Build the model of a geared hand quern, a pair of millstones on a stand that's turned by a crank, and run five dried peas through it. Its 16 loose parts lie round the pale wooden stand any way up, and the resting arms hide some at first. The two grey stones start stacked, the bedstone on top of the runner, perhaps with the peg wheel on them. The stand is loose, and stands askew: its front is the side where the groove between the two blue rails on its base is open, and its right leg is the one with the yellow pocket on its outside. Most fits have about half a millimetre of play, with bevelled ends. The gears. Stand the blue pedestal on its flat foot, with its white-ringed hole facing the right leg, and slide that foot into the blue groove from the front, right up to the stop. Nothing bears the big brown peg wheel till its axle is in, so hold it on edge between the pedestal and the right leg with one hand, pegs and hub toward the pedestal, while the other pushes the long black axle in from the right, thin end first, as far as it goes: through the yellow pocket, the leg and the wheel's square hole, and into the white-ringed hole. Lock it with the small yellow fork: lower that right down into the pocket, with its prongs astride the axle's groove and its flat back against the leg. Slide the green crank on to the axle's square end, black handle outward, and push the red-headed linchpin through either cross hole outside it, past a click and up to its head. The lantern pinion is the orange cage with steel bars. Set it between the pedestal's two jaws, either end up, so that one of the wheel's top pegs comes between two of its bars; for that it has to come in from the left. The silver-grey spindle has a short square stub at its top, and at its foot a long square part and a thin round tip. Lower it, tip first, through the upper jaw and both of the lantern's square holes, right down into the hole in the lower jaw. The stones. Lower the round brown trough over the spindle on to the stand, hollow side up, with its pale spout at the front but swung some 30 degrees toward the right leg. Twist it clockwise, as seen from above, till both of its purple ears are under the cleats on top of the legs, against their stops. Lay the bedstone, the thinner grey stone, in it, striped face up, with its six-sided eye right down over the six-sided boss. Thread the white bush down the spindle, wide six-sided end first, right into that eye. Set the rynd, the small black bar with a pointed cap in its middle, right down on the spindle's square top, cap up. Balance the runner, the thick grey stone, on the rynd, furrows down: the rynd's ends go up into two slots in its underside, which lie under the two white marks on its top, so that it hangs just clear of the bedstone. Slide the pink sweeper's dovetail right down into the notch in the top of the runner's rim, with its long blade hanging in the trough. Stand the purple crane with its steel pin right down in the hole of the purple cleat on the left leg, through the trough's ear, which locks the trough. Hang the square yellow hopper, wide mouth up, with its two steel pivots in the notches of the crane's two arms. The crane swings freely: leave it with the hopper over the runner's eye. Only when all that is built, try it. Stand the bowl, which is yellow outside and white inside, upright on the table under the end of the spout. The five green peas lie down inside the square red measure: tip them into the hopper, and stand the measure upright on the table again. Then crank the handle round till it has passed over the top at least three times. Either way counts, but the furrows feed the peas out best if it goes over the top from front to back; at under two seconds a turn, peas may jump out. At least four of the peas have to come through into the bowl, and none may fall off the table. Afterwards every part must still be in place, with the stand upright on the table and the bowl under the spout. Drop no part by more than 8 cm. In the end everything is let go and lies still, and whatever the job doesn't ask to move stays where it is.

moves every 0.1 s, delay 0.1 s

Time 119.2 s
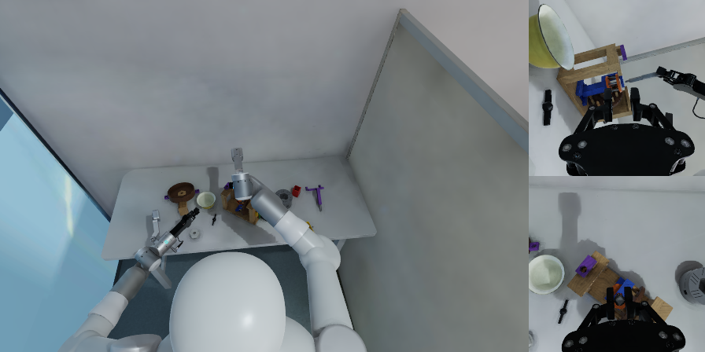C551 R476734428489577563598499518012e541703337 L431754407559496581516403484019e374732279

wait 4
R500502500
R500504501499499500490
R500509501
R501512501500498499490e507496501
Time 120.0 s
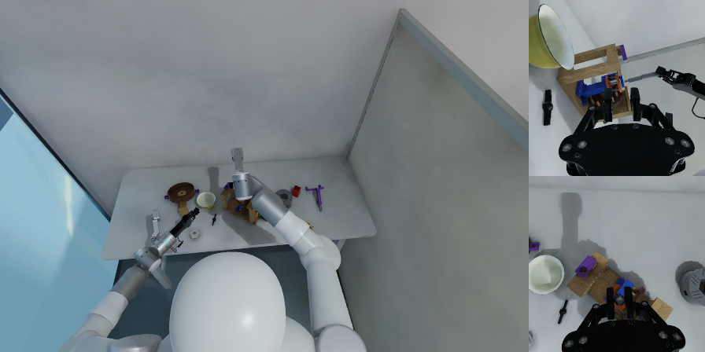C551 R476736428488577563598500519012e542703337 L431754407559496581516403484019e374732279

R501516500e508497501
R503515501
R500515499
R500517499
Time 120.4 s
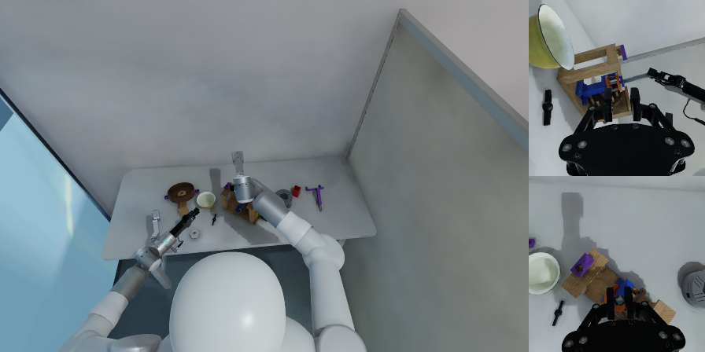C551 R476741429488577563598499520012e544703337 L431754407559496581516403484019e374732279

R501514499
R501510499
R500507500499495500490
R499506500499490500490
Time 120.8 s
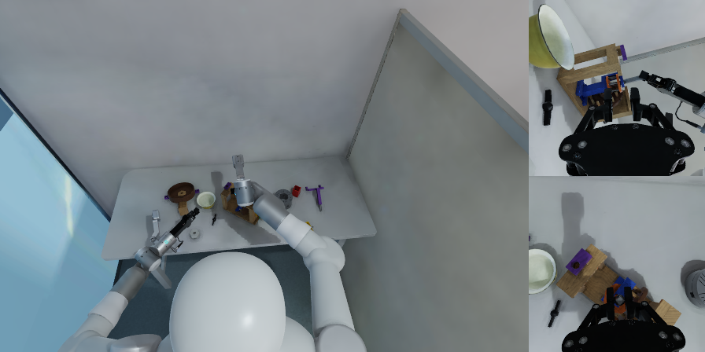C551 R476746428484577562597499525012e543705336 L431754407559496581516403484019e374732279

R503505500500504500490
R503503500500519500490
R497505498500503500490e497497501
R496505499499483500490e520492501
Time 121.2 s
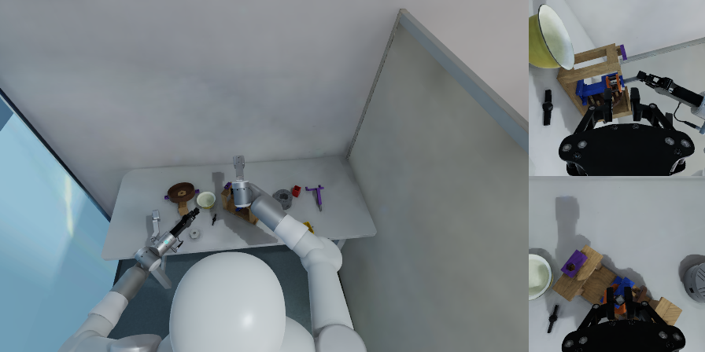C551 R476746428489576564599500517012e543705336 L431754407559496581516403484019e374732279

R503506500499492499490
R503506499500507499490
R499504499500506500490
R499504499
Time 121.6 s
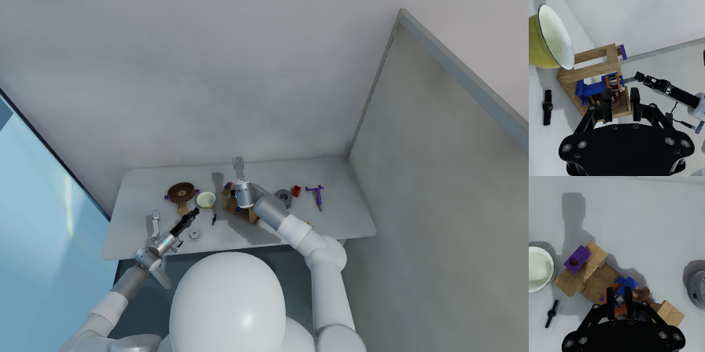C551 R476748428488577563598499520012e545704336 L431754407559496581516403484019e374732279

R500502500
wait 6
R500501500500500500514
R500501500500500500508
R500501500500500500506
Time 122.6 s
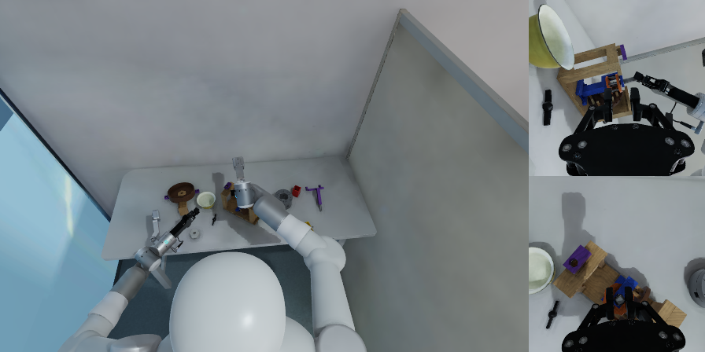C551 R477749428488577563598499520020e544705336 L431754407559496581516403484019e374732279

hold
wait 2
R501496498 L496504496499501504500
R501494496 L492508492498502508500
R506486490500499501500 L486512490496502517536
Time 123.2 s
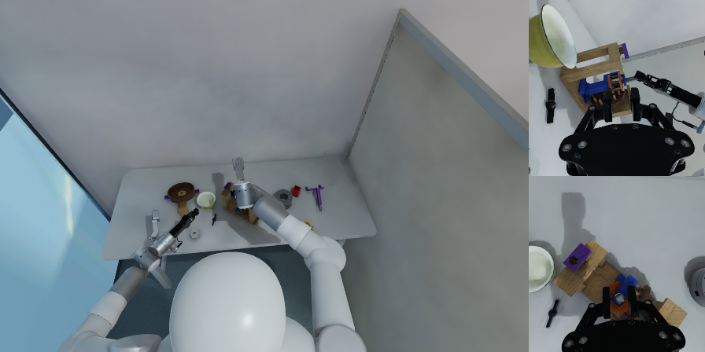C551 R477747427488577563598500520020e548705336 L429757405560504580525404486024e371728278

R510479485499497501500 L482515489495501525536
R525478484496491504500 L480510494495497529525
R536479485495486506500 L481507499496494530507
R550485492497486506500 L484504502497494530500
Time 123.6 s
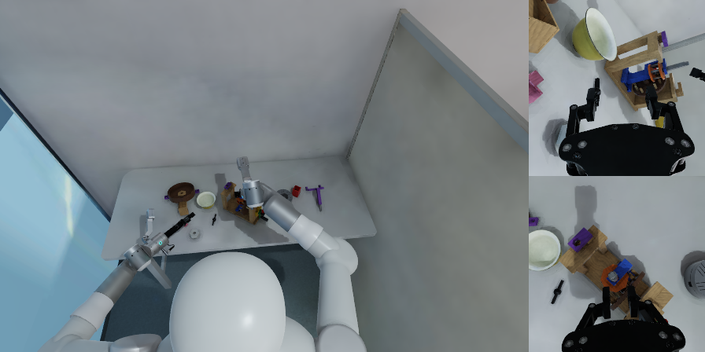C551 R486740421477580556595506531020e559704334 L422762403550532581559419496054e367722276

R549493494497484507500 L485504505497493531500
R550499496497486505500e546484482 L486502510498492530500
R549501496497488503500e539478483 L488502513498492529500
R545500497498490500500 L491505519497491529500
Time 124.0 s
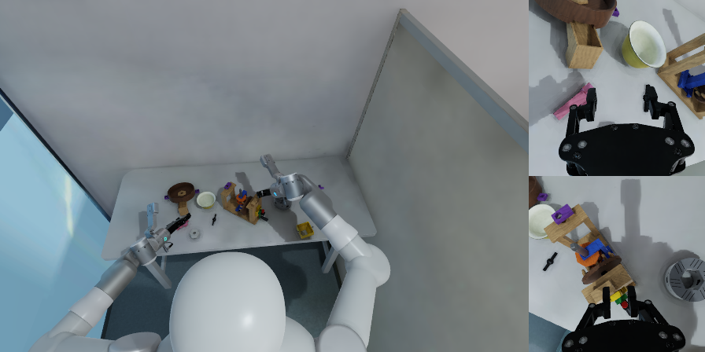C551 R506739419457579544583515554020e579699328 L412767407513556582591460513054e368720282

R542501496498492499500 L492507524497491529500
R533500496498494499500 L494512531497493525500
R529499497499496498500e513478492 L495516536497494522500
R515499498e508481496 L497514531499496515500e531514531
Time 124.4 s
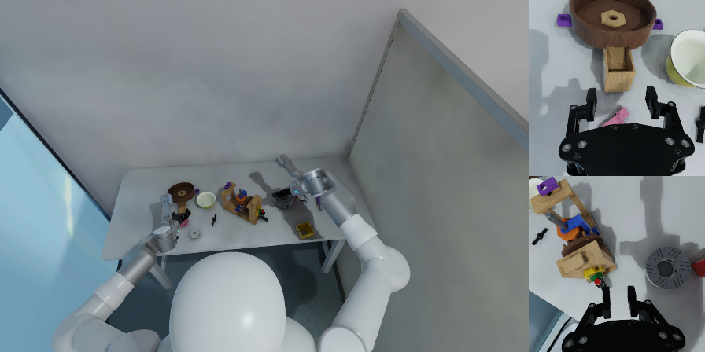C551 R517739417454580538578516561020e585693325 L407772417485560579597493524054e375725293

R508499501 L502510524500498507500e523510520
L500507512
L501501504
hold
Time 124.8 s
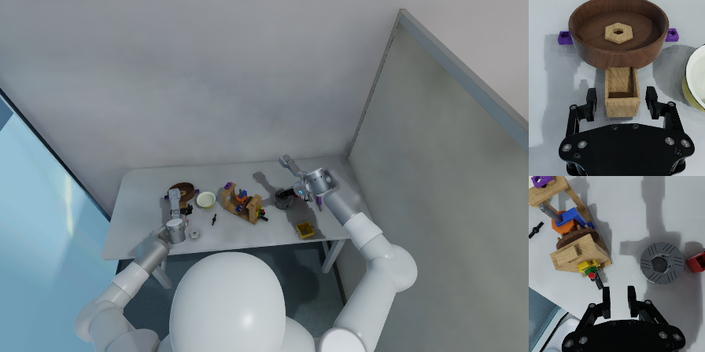C551 R519739418455581538578515560020e587690324 L407774423480559578597499526054e382728301

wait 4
L500502503
L499505506
L499508509
L499510512499499501500
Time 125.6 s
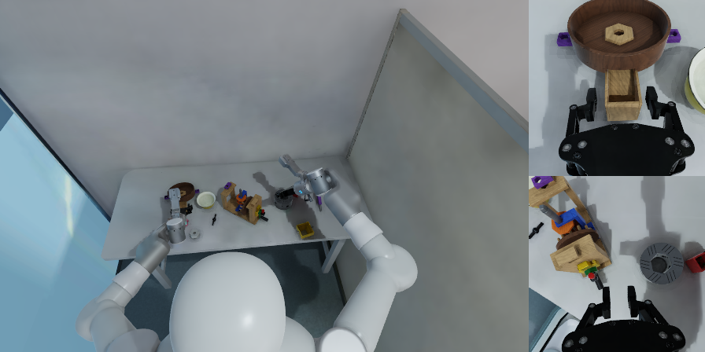C551 R519739418455581538578515560020e587690324 L406777425479559578597500526054e384728302

L499509512
L500507511
L499505507
L500502504
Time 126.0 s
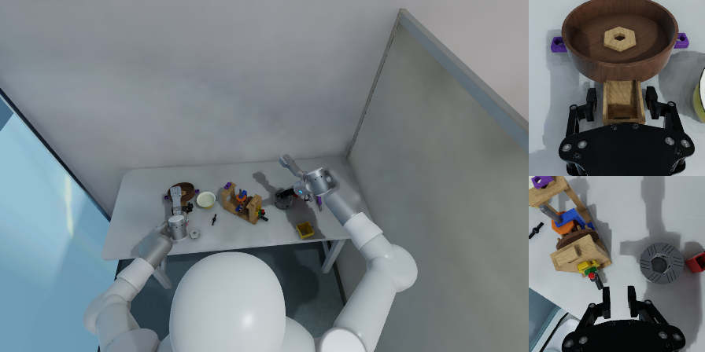C551 R519739418455581538578515560020e587690324 L406780429478559577596501526054e387728305

L501501502501500500460
L500500501501500500460
L501501500500500500460
L501501499499500499464
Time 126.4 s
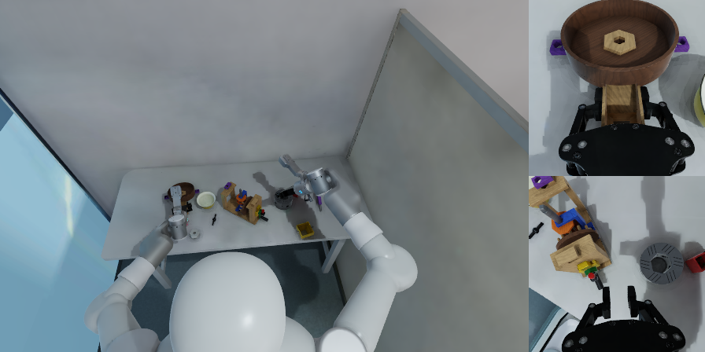C551 R519739418455581538578515560020e587690324 L406779430478559578596500526038e387728305

L500501499500500499464
L500501499500500500463
L500498499
L500495500
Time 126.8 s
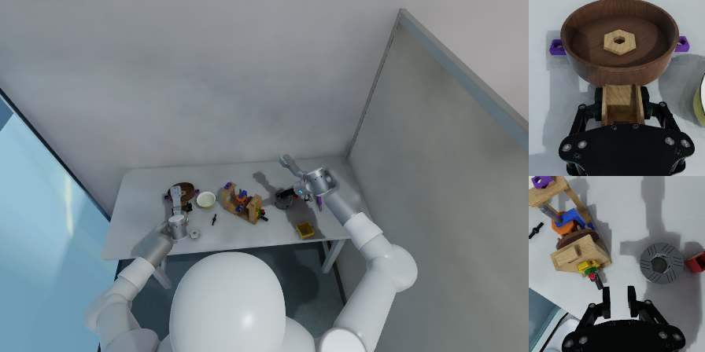C551 R519739418455581538578515560020e587690324 L406779429479559578596500526038e387728305

L500484500
L500475501
L499473503
L499477502
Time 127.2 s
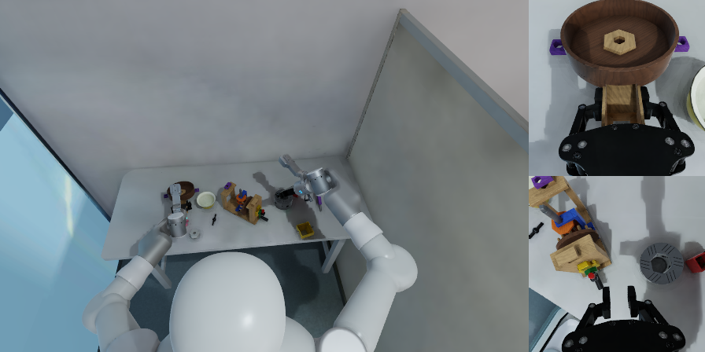C551 R519739418455581538578515560020e587690324 L406773429479560577597501526038e386727305

L499487501
L499493502
L499496501
L499497501
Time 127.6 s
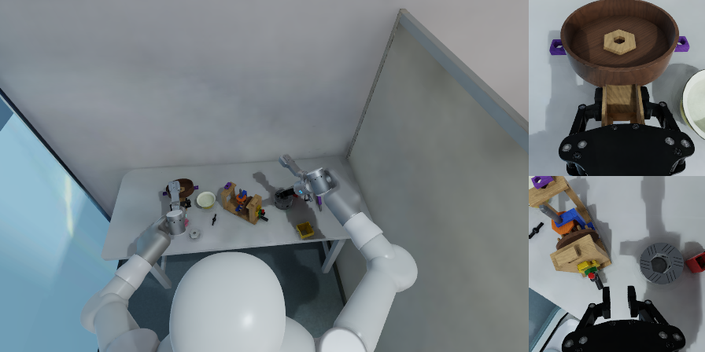C551 R519739418455581538578515560020e587690324 L406770429479559578596501526038e385726305

L499497501
L499497501
L499497501
L500498501
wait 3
L506494500501501500490
L512488500
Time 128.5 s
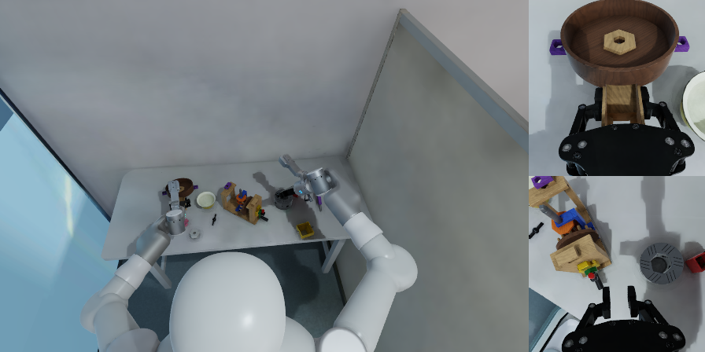C551 R519739418455581538578515560020e587690324 L407769429479559578597500526038e385726306

L526478497503504500490
L537471494505506500490
L546468490506507500490
L548469487507507500490
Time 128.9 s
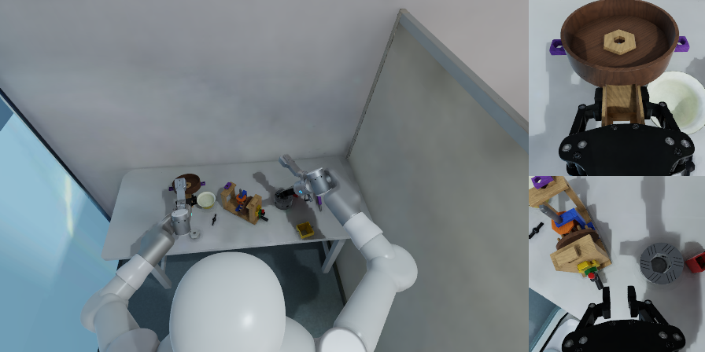C551 R519739418455581538578515560020e587690324 L422756427485553584598499519038e385726306

L544475487507507500490
L536484487505506500490
L532487488504505501490
L524491492503504501490
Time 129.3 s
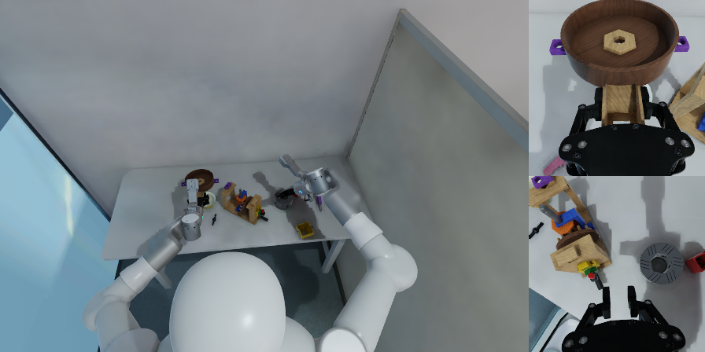C551 R519739418455581538578515560020e587690324 L435749423490546588599499512038e387727306

L526492491503505500490e506508499
L529491489504505500490e508509499
L535491487504506500490
L525494491503504500490
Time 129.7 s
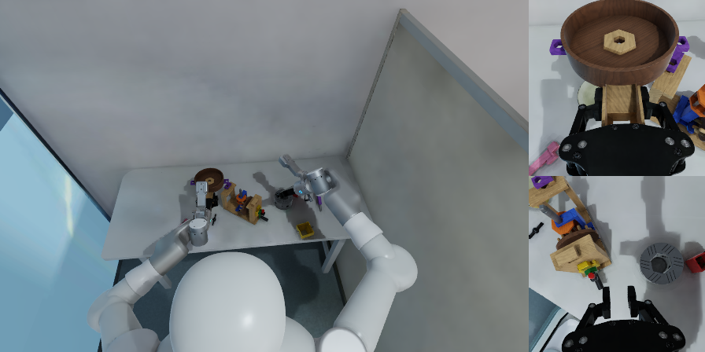C551 R519739418455581538578515560020e587690324 L447744419497541591600499504038e389729306

L526496491503504500490
L531496489503505501490
L538497486503507501490
L527498490502505500490
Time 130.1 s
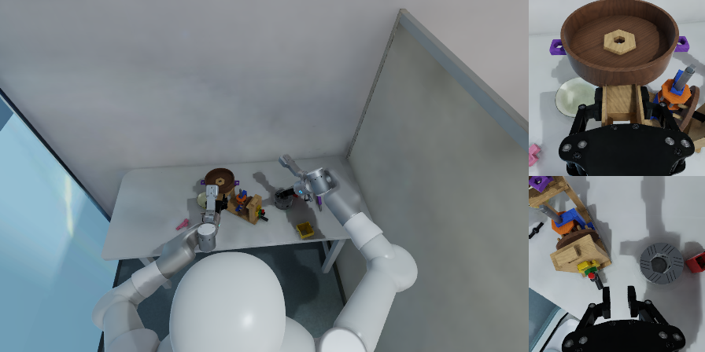C551 R519739418455581538578515560020e587690324 L458742416502537593600500498038e392731307

L523501492501503500490
L522502493501503501490
L523504492501504500490
L518503494501503500490e509508498
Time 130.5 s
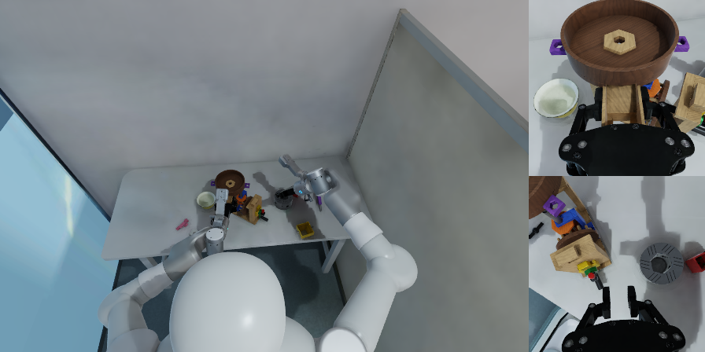C551 R519739418455581538578515560020e587690324 L467742413507535594600500493038e396732308

L515503494501503500490e508508498
L512503495
L508502497
L509502497500501500490
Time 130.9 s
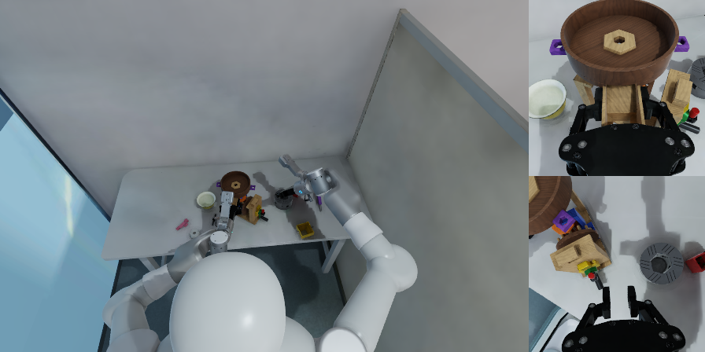C551 R519739418455581538578515560020e587690324 L472743412509534594600500491038e398734308

L508503497500502501490
L508504497
L508504498
L506503498
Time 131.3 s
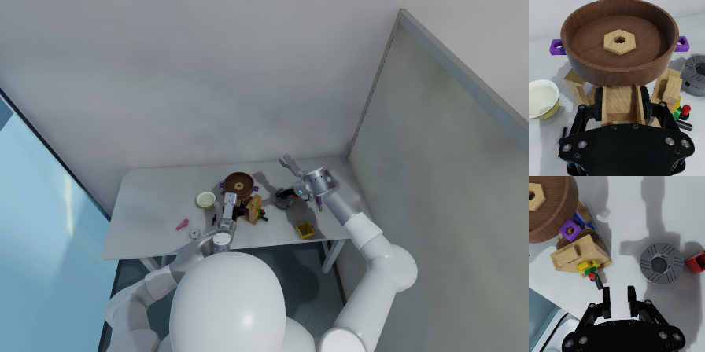C551 R519739418455581538578515560020e587690324 L474744411510534593599500489038e399734309

L502502499
hold
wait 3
L500503499
L500504499
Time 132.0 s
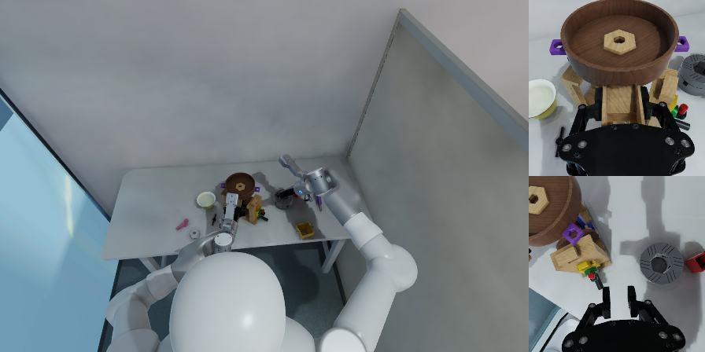C551 R519739418455581538578515560020e587690324 L475744411510534593599501489038e399735309

L500509499
L500513499
L500517499
L500517500
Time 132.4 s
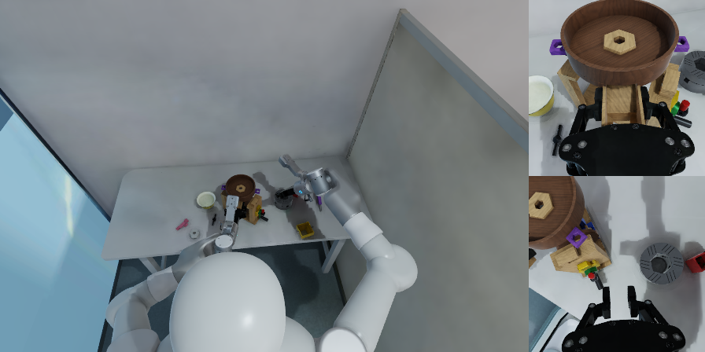C551 R519739418455581538578515560020e587690324 L475749410510534594599500489038e399736308

L499513500
L500510500
L500509500
L500510500
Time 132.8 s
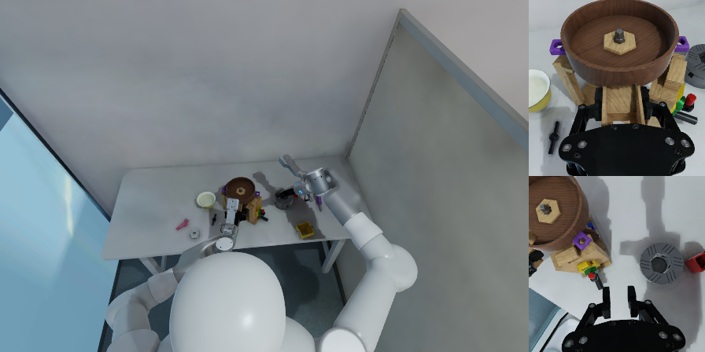C551 R519739418455581538578515560020e587690324 L475753411510534594599501489038e399737307

L500507500
L500506500
L501507500
L501508500
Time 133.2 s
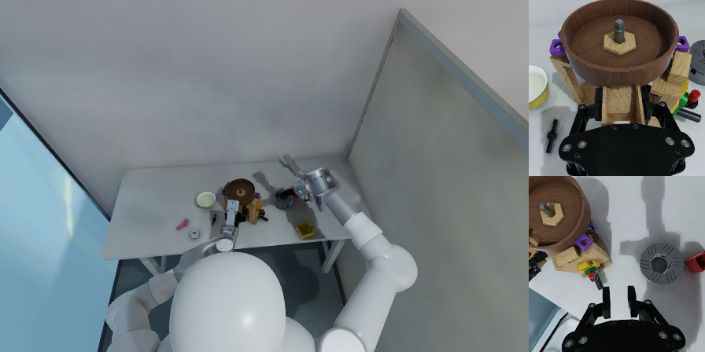C551 R519739418455581538578515560020e587690324 L475756411510534594599501489038e400737306

L501506500
L500504500
L500502500
hold
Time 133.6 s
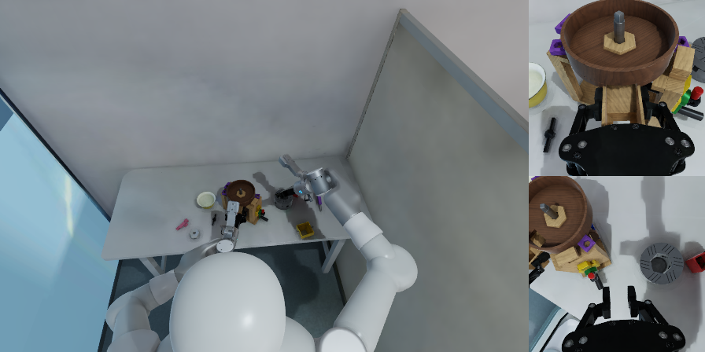C551 R519739418455581538578515560020e587690324 L475757411510534594599501489038e399737306

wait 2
L499501500500503499490
L498501500500505499490
L495501500500508500490
L493500501500511501490
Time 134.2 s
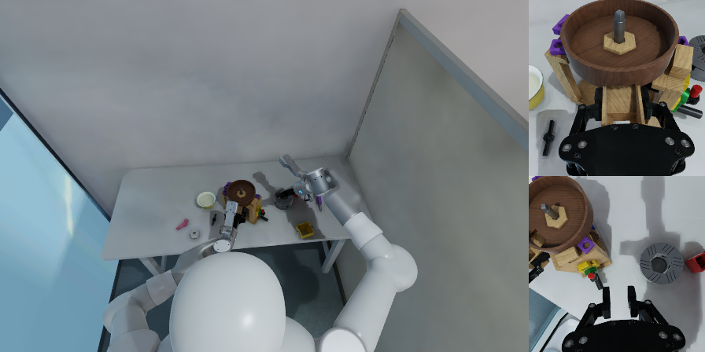C551 R519739418455581538578515560020e587690324 L474757411517533593598500482038e395736305

L491500502500512501490
L491500502500513500490
L493501501499507500490
L494501501499506501490
